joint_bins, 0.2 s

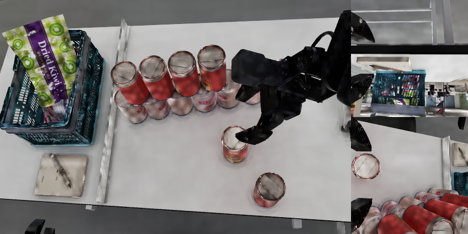R joints 64 -125 -27 -98 -56 -2 34, 414 -232 196, 2 53 -85, 100 -5 -1, 79. L joints 43 35 -29 -94 126 -24 -44, 183 289 32, 95 -4 -31, 31 -2 95, 54. Camera 145 -206 866, 38 16 -91, 3 -99 -16

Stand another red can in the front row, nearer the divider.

125 116 118 145 115 130 145 217 128 128 128 128 128 128 128 141
